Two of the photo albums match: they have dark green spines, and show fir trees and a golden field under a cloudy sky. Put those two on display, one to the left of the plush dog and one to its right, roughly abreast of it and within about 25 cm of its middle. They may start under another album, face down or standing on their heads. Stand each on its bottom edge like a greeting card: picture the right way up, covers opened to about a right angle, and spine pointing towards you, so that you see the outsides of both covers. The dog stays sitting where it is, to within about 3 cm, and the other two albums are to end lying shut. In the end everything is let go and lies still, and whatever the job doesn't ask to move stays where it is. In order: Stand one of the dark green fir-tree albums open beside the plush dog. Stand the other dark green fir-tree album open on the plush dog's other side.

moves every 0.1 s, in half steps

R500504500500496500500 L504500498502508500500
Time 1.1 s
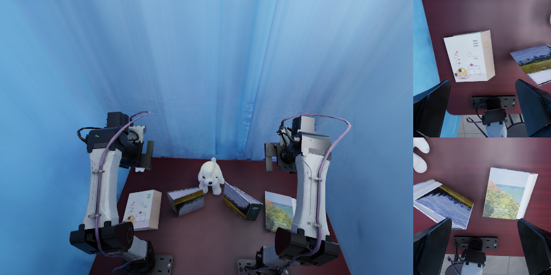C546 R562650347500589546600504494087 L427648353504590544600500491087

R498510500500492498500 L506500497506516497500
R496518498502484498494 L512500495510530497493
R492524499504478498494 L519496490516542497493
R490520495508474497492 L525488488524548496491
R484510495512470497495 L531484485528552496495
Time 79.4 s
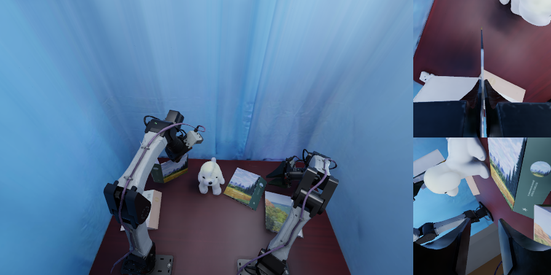C546 R566693364417546531535587464036 L463665373525594525551509415002

R552526522519502490500 L520554563491476487498
R554526523521502490500 L522562572491472485498
R546524516515502491500 L517554559491478489498
R543524514513500491500 L524554550491480491498
R541522512511500491500 L532548539493482493498
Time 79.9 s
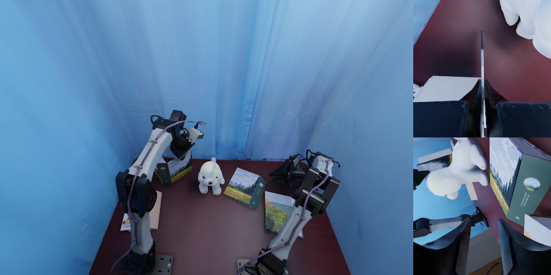C546 R570694367417543536534590472036 L466673382528593524561502421002

R539522511509500491500 L531540535495484492498
R532522501505502493500 L536538525496488496498
R528520498501500494500 L539532515494492499498
R526518496499500494500 L545526508496494498498
R524520496497500492500 L537522507
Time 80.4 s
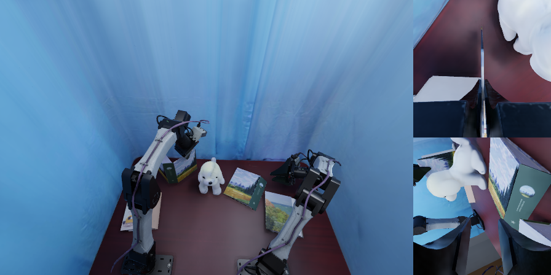C546 R573694369417541539535591478036 L472676386531592525566499425002

R524518494495500494500 L526528504496496502498
R524518494495500492500 L520532504494496503498
R520518494495500494500 L520536504494496505498
R511514493493498495500 L520540502494496505498
R505512493495498494500 L516544501494498505498
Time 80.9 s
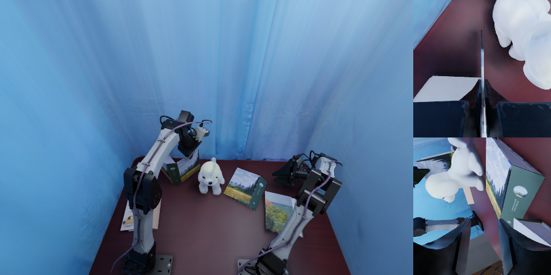C546 R575696369418542540535591477036 L476677387532591526566498425002

R501508494495496494500 L512548501495498507498
R499504494 L506548497493498507498
L504542496493498507498
L502538496493498507498
L502536496493498507498
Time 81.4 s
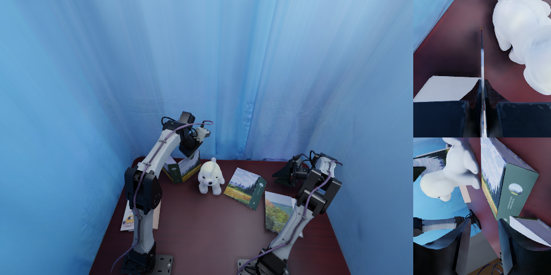C546 R576697368419544538537590476036 L476678387532591527566498425002

L501536494493498507498
R498496502 L501536494493498507498
R498496502 L501532494493498507498
L500522498495498507498
L498514500496498504498
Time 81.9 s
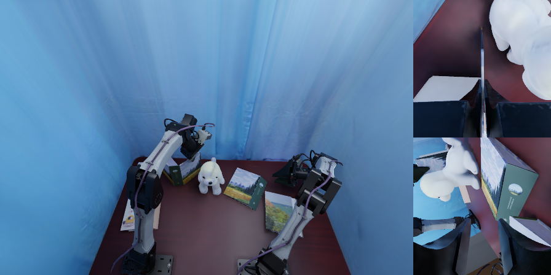C546 R576697369419544538538590476036 L478682386531592524566497425002

L494506501
L496500500
hold
hold
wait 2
L498500500500500500514
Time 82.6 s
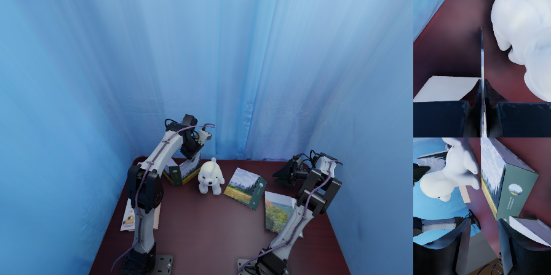C546 R576697369419544538538590477036 L477683386530592524567497426003

L498500500500500500507
L500498500500500500516
L502498498500500500508
L502488498500500498515
L500476496500500498508
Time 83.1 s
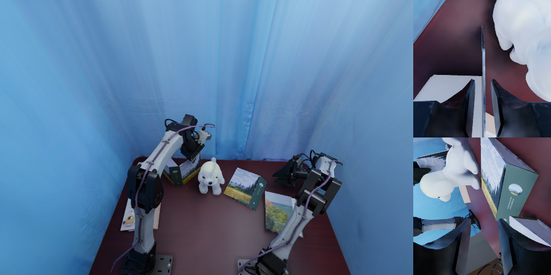C546 R576697369419544538538590477036 L477682387529593524567499426024

L497456492500500498506
L493440489
L494436482
L496438474492500499500
L521450466489498493496
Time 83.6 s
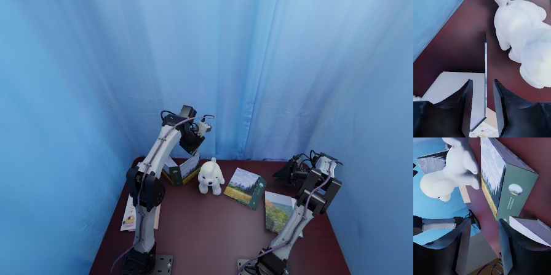C546 R576697369419544538538590477036 L477669388531590530567501426027

L542458458489496487500
L547474460489496487500
L567476464492498481492
L580470473498498474492
L591460480503498470495
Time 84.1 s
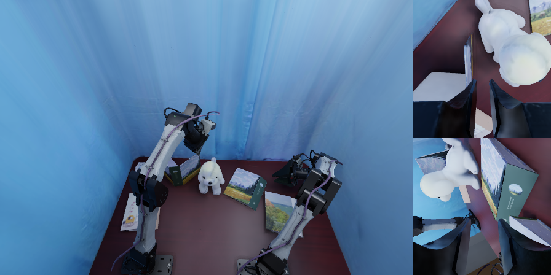C546 R576697369419544538538590477036 L485664384535589529570496428017

L573462490506500473500
L581454505516500473493
L586448517522500472493
L598444523528500471500
L605460529530500477500
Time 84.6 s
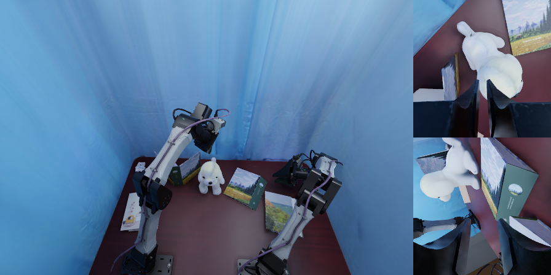C546 R576697369419544538538590477036 L500660383544583534569493428010

R498500498 L603482535529498485500
L596500542528494494500
R498504498 L586528541522492500490
R498508498 L578544539518490504490
R498512498 L571548534516488505500
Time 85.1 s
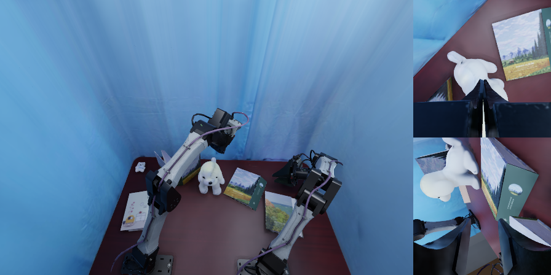C546 R576697369419544538538590477036 L516665386544579543569501428000

R498512498 L551532528514490503500
R498520496 L546542522510492503500
R498528496 L544552518507492505500
R496536496502500502500 L552570516505492508500
R498534498 L545564510503494506500
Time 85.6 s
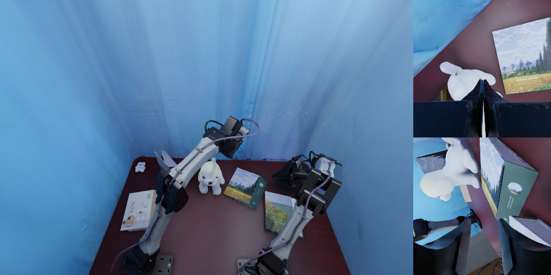C546 R575698368418544537536590474036 L524676388537581546571507430000

R500538500 L543564506501496506500
R502540504508500495500 L539560507500494504500
R503544506510500495500 L543570506500494504500
R505542510513500493500 L539558507
R509548511515500491500 L538558503500498502500
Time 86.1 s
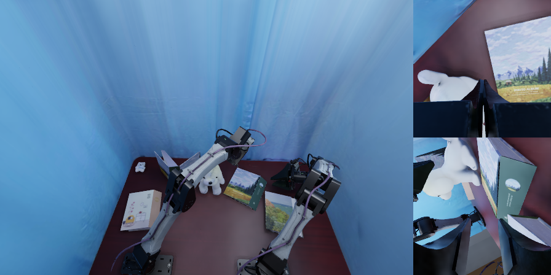C546 R574701366417542536533590470036 L530690387531585544572509431000

R509552513517500488500 L536560503498496500500
R511556515519500486500 L536570503496496500500
R514560519521500486500 L535574505
R516558521523500484500 L533562507500498498500
R518556523525500484500 L529542509
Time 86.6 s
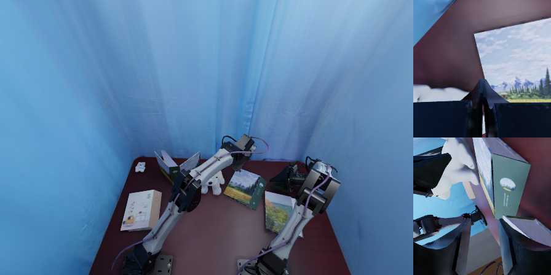C546 R572704365416541535531590468036 L534702387528587540573508432000

R516550523525500484500 L523538510
R518544523525500484500 L519542508
R518542523525500484500 L517542509
R518540521523500482500 L517540507
R518540521523500482500 L514532505
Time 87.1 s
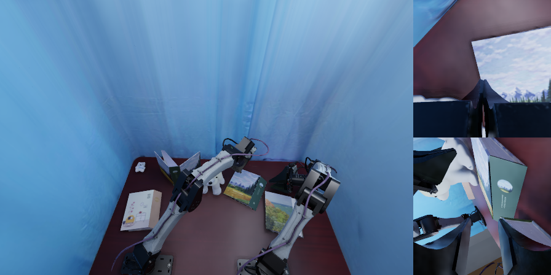C546 R572705365416541535531590469036 L535707388529586541573508432000

R518540521523500484500 L512530505
R518534523523500484500 L512532503
R518528523523500484500 L510536503
R516524519519500486500 L510534503
R516520517515500487500 L508528501
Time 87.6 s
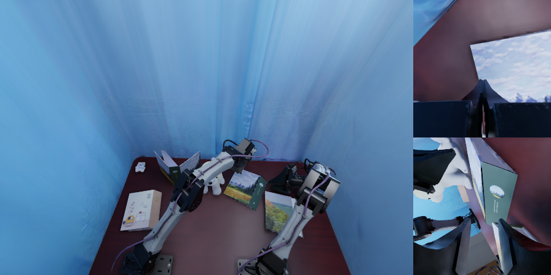C546 R573708366417542537534590474036 L536710389529586541573508432000

R513514515513500489500 L508522501
R511510511509500491500 L508516501
R507504507506500495500 L508514501
R502500504 L508514501
L506514499
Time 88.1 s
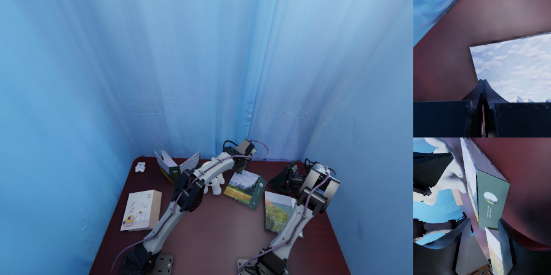C546 R574710367419543539537590478036 L536711389529586542573508432000

L506512497
L504508498
hold
hold
L498496502
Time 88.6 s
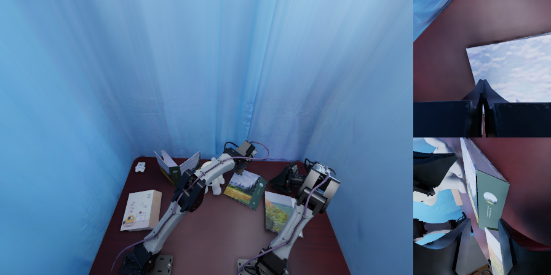C546 R575710367419543539537590478036 L537712389529586542573508432000

L498496502
L498496502
L498496502
L498496502
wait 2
L500496502
R504496500 L498502502
R506494501500502500500 L498510504
R508492501 L499518506
R508492501500504498500 L496528504
R506494503 L496534502
R506498503 L496534502
R501506506 L500524504
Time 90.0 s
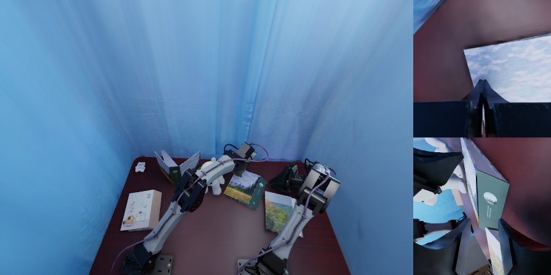C546 R575710367419543539537590478036 L537716389529586542573508432000

R497514508 L501520506
R497514508 L498520502
R495514508 L496520500
R493514509 L496520496
R491518509 L496520496
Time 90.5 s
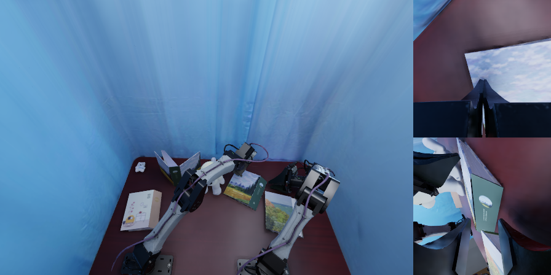C546 R575713368420543541537590477036 L538716389530585543573509433000

R489516509 L496520496494502503500
R487516511 L495520494494502503500
R485518511 L497520494494502503500
R487514511 L497520494494502503500
R491510509 L497518494494502503500
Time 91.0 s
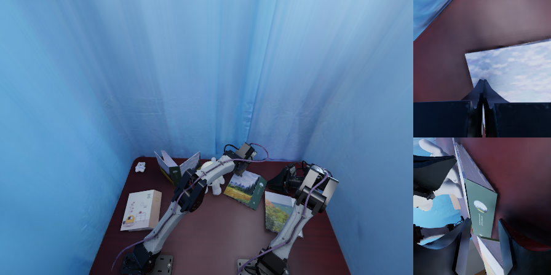C546 R573715369420544541538590477036 L538716390530585543573509433000

R493508507 L495518494
R492506505 L495518494
R492506505 L495516494
R492506505 L495514494
R492504503 L497512494
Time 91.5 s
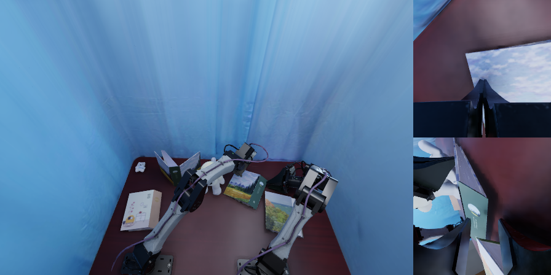C546 R573715369420544541538590477036 L537717390530585543573509433000

R496502502 L497514494
L495514494
L495514494
L497512494
L497514494
L495514494
L497512494
R496498504 L497512494
R493498507 L495514494
R485498511500500500506 L497514494
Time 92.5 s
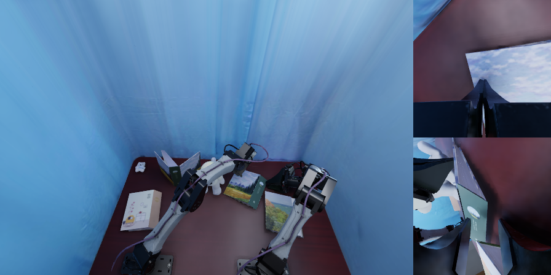C546 R572716370420544541537590477037 L537717390530585543573509433000

R477496514500500500506 L497514494
R477496512500500500505 L497512494
R481496510 L495512494
R489492509503498492500 L495512494
R491486509505498492500 L495512494
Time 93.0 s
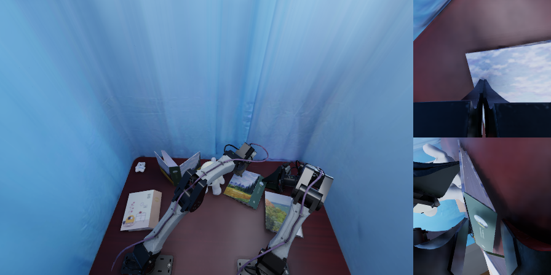C546 R568715372419541541534591475042 L537717390530585543573509433000

R491478509505498492500 L495510494
R489472509503498492500 L495508494
R485466511506498495500 L495508494
R483464512506498497500 L495508494
R479462514506500501500 L495506494
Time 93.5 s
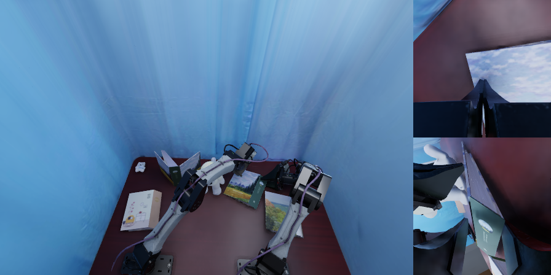C546 R566714374419542541535591476043 L537716390530585543574509433000

R473458516506500503500 L495506494
R470454519508500505500 L495506494
R470452519509500507500 L493506495
R475454516509500507500 L495506492
R477454516509502509500 L495506492
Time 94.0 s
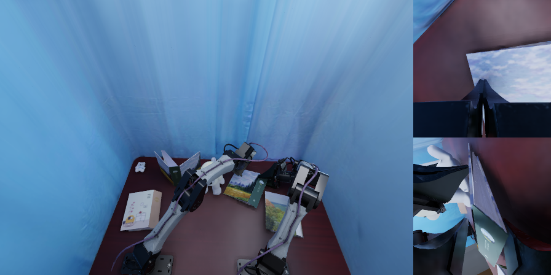C546 R563712375418541540535591477043 L537716390530585543574508433000

R477454516511502509500 L495506492
R475454516511502509500 L495506492
R479454514511500507500 L495506492
R479456514511500507500 L495506492
R479456514511500507500 L497504492
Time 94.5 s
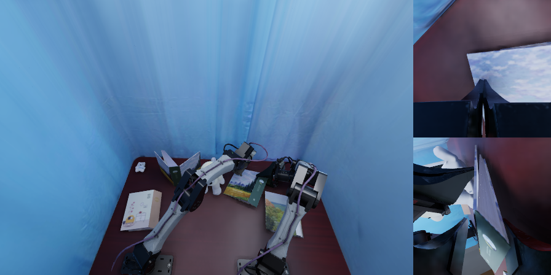C546 R560711377418539541532592478044 L537716390530585543574508433000

R481458514511500507500 L497506492
R485458511510500505500 L497506492
R489460509508500503500 L497504492
R491462507508500503500 L497506492
R491464507508500503500 L497504492
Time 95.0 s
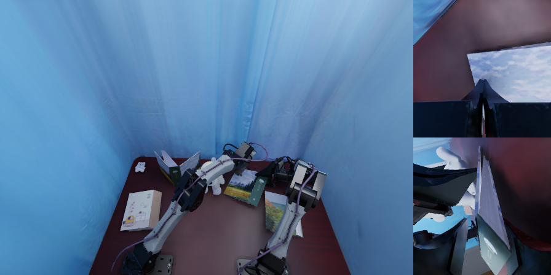C546 R559710378417537542531593479044 L537716390530585543574508433000

R491464507508500503500 L497506492
R493468507508500503500 L497506492
R494478505506500501500 L497506492
R498490502 L497506492
R500496502 L497506492
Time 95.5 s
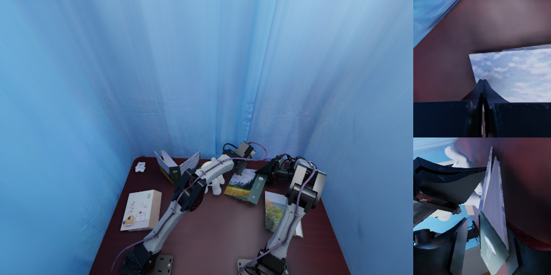C546 R558706378417535543530593482044 L537716391530585543574508433000

L497506492
L497506492
L495506492
L497506492
R498502502 L497506492
R494504503 L497506492
R488506505 L495506492
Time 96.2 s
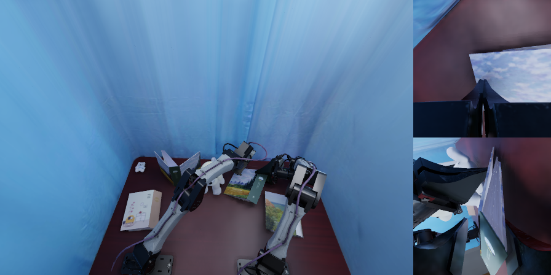C546 R558706379417534543529594482044 L537716391530585543574508433000

R485508507 L497506492
R487506507 L497506494
R487506507 L497506494
R487506509 L497506494
R489506507 L497506494
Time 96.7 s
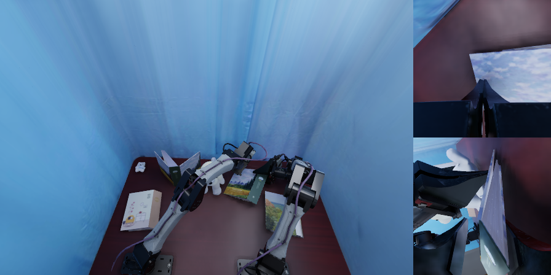C546 R555707380416534543529594482044 L537716391530585543574508433000

R491504507 L497506494
R494504505 L497504494
R496502502 L497506494
R498502502500500496460 L497504494
R498502502500500496460 L497504494
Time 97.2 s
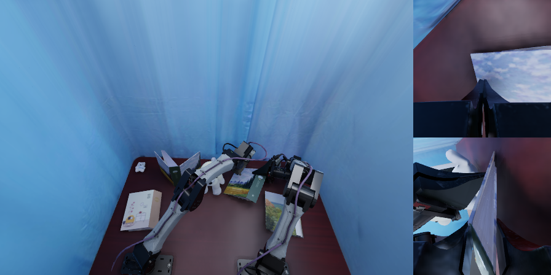C546 R555707380417534543529594482027 L536716391530585543574508433000

R498500502500500498473 L499506492
R498496502500500500474 L501504492
R498496502500500500474 L501504494
L501504494
L501504494
L501504494
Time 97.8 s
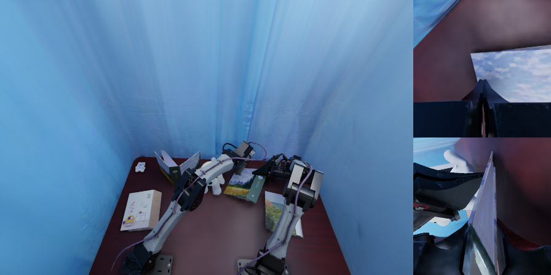C546 R555708380417535543530594481027 L536716391529585543574509433000

L501504494
L501504494
L501504494
L501504494
L501504494
L501504494
L501504494
L501504494
L501504492
L501504494
L501494490
L499484488
L494464482
L492444479
L489416471498500498514
L491386465499498494505
L502382474503498490500
R502496500 L518358476508496477500
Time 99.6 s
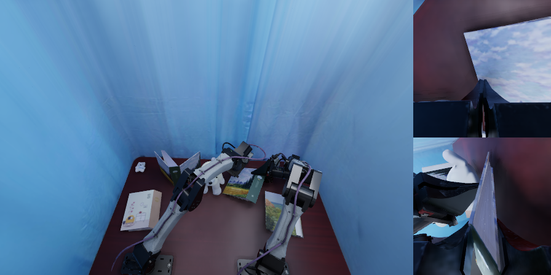C546 R553708381417536542531593482026 L531716385522591535573508432000

R508496497 L530358493516494473506
R510498497 L534362503519496470506
R510500497 L541340504521492462506
R508504497 L541348512523492464505
R506504495 L540352519525494466500
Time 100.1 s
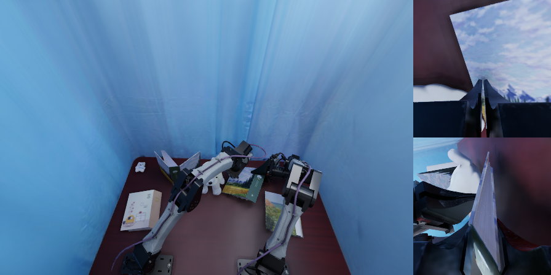C546 R553706381416532543528595484026 L530712380523593530575503434002

R506506495 L538360525527494467500
R508508495495500494490 L537366531529496469500
R506508495495500494490 L537366533531496469500
R506508495495500494490 L537366533531496469500
R504508498 L536346525529492465500
